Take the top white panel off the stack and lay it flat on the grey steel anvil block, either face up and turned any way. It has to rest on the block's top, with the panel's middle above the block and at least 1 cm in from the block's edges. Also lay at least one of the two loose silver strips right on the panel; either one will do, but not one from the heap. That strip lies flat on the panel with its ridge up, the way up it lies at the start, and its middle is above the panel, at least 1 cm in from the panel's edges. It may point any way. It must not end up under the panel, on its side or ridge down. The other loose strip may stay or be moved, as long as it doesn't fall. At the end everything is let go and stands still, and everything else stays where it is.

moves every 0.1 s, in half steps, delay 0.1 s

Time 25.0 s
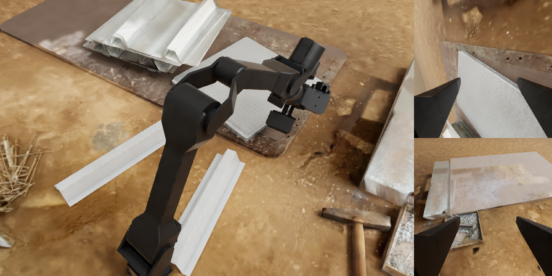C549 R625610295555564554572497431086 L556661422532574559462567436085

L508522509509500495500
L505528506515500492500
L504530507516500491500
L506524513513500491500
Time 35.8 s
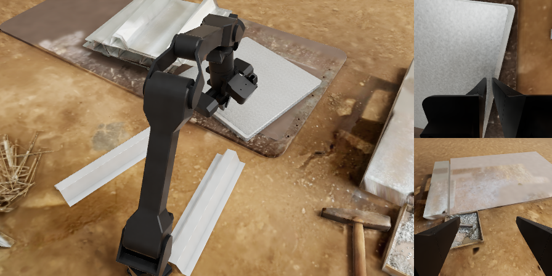C549 R625610295555564554572497431086 L509670420506600507437509423011

L493510501
L498504501
hold
hold
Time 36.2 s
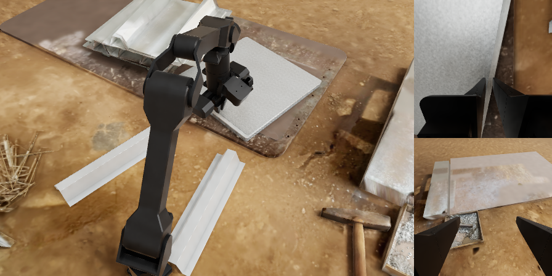C549 R625610295555564554572497431086 L507672420505600505437507423011

hold
L500502500
L501506502
L503510503
L501508502
L500506500
L500508500
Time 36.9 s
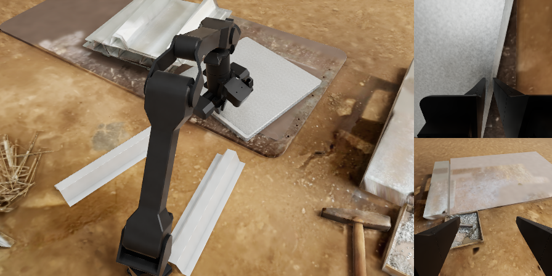C549 R625610295555564554572497431086 L507673421505600505437507423011

L500506500
L499508498
L500508500
L500506500
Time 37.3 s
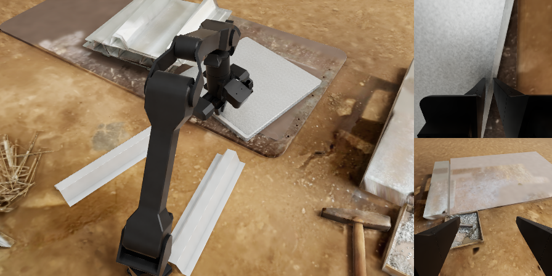C549 R625610295555564554572497431086 L507674421505600505437507423011

L500500500
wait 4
L504500502
L505502503
L510502502
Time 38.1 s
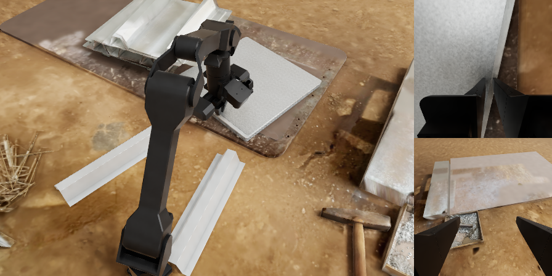C549 R625610295555564554572497431086 L508674421505600505437507423011

L515502502
L524502500
L529502496
L530502495
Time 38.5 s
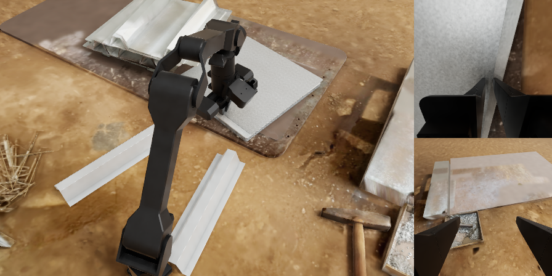C549 R625610295555564554572497431086 L511674421504600506437507423011

L529500496
L530502495
L530502495
L527502495
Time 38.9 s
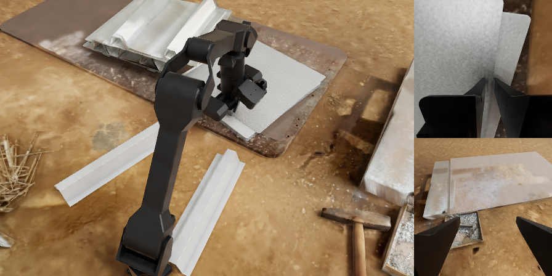C549 R625610295555564554572497431086 L516674421504600506437507423011

L529502493
L529500496
L529502496
L529500496
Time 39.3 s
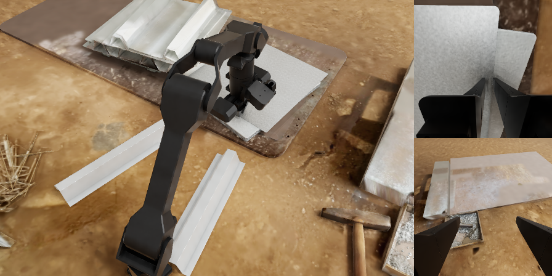C549 R625610295555564554572497431086 L521674420504600506437507423012

L529500496
L527502495
L527500495
L527502495
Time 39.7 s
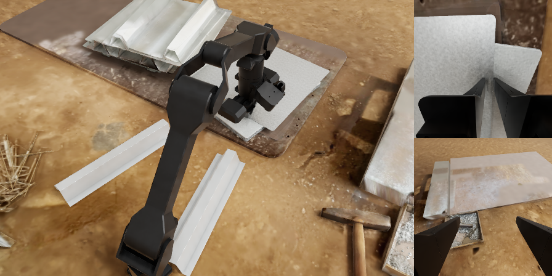C549 R625610295555564554572497431086 L527674419504600506437507423012

L527502497
L520500498
L513500497
L507502499
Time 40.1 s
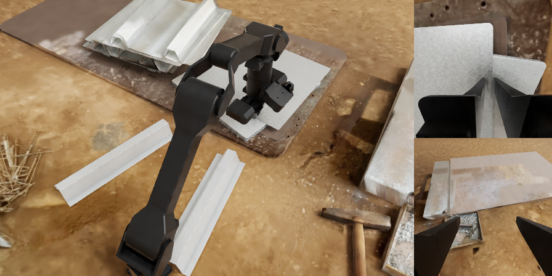C549 R625610295555564554572497431086 L531674418504600506437507423012

hold
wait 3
L500494500
L500488497502500499500
L506478495510498494510
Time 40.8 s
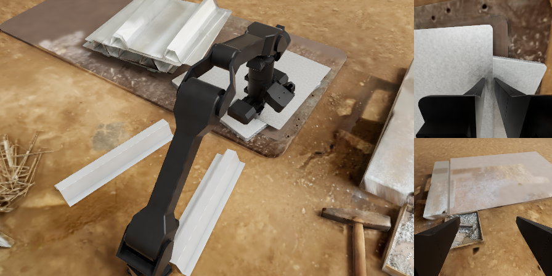C549 R625610295555564554572497431086 L532674418504600505437507423012

L512472492516496488510
L523472490525494480524
L529476488533492477517
L533480487536492474527
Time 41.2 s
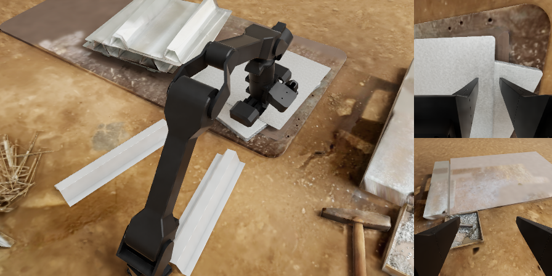C549 R625610295555564554572497431086 L535669416513597519440523423037

L532478488537492473516
L532478488537492473527
L532480488536492474515
L525492489534494475518
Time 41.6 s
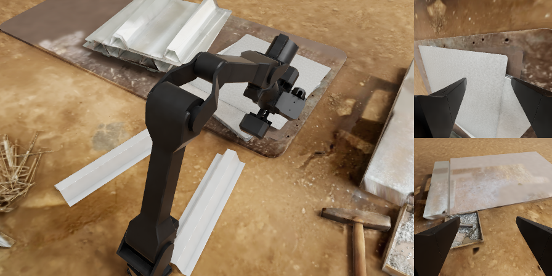C549 R625610295555564554572497431086 L542665414529585544451553430073

L517504493533494477507
L509516498527496482506
L505524503521498487500
L508520512515500492500
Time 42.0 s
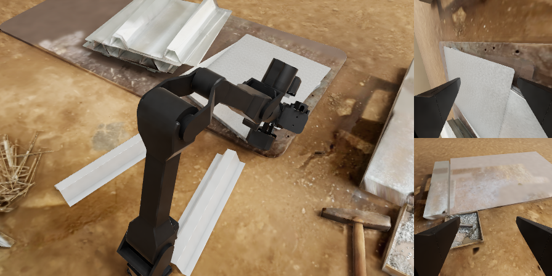C549 R625610295555564554572497431086 L546666413539569561463573442086

L509514519510500494500
L510502520509500495500
L512498519506500498500
L505494512504500499483
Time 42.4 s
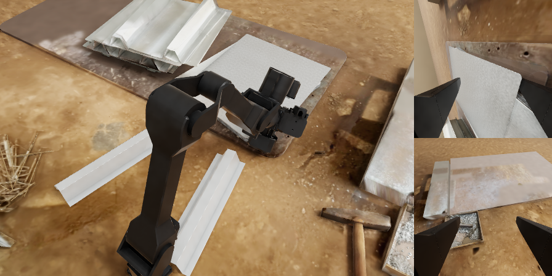C549 R625610295555564554572497431086 L548669416542563566466578447086

L501494504502500499483
L497494500502500499471
L496490498502498499484
L496488495500498500463
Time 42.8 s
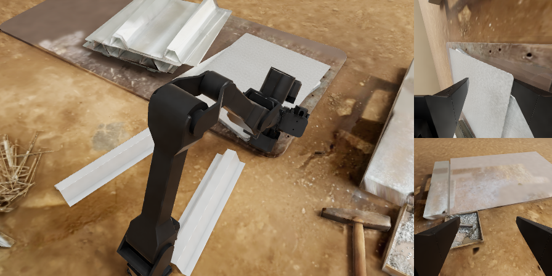C549 R625610295555564554572497431086 L548669416542562566466578448049

L496490495500500500484
L497492497500500500475
L496492498502500499493
L497492500502498499486
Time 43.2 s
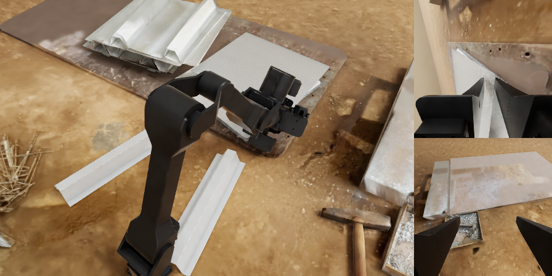C549 R625610295555564554572497431086 L548667415542562566466578448012

L499494498500500500492
L497496500500500500492
L498498501500500500492
hold
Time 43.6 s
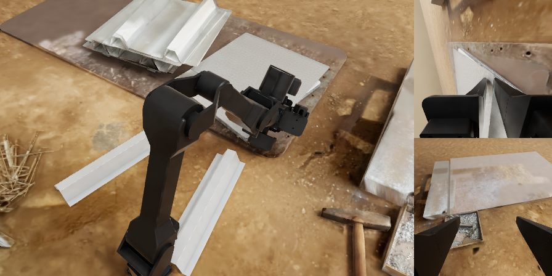C549 R625610295555564554572497431086 L547666415542562566466579448008

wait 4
L505500488
L512500474498502501492
L523500445497504503492
L533500428494504502492
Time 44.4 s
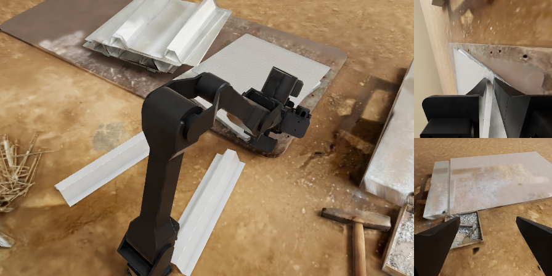C549 R625610295555564554572497431086 L548666412541562567465579449008

L538502413493506504492
L540502409491506505492
L537506414491506508492
L532512424488506508492
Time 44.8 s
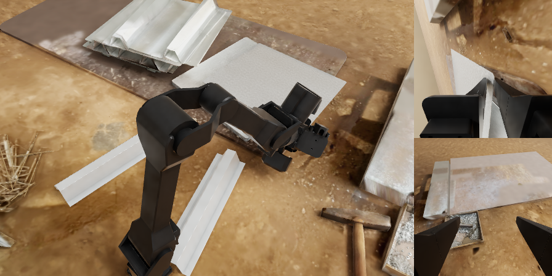C549 R625610295555564554572497431086 L556666396542566562461575447008

L518522444482504513492
L508528464479502516492
L500528479481500514506
L497524487484500512500
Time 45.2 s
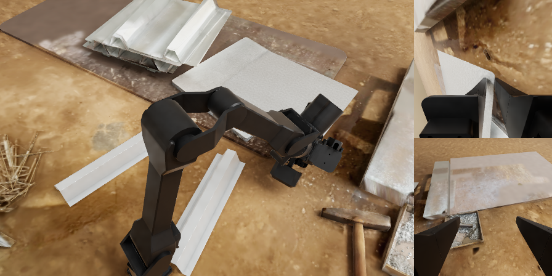C549 R625610295555564554572497431086 L559669387537576554454565439009

L498514491490502506514
L496506493496502501509
L499496496502500499524
L502488499504500499514
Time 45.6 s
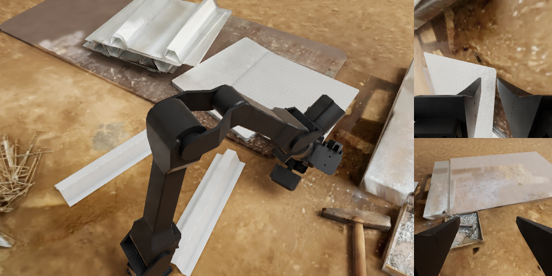C549 R625610295555564554572497431086 L558671385535580549452560436024

L503482503506500498533
L504476505508500493519
L504476507508500493531
L504480505507502496517
